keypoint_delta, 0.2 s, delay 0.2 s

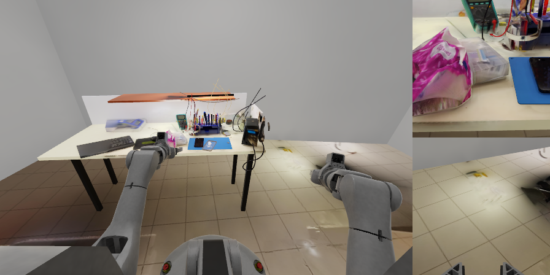R 521 485 555, 39 53 75, 89 0 -46, 28. L -211 458 750, -2 45 89, 100 1 2, 119. Base. Camera 587, 0 46 89, 100 1 0

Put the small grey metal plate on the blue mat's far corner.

R500500500496500502504500498 L500500500 B514508514
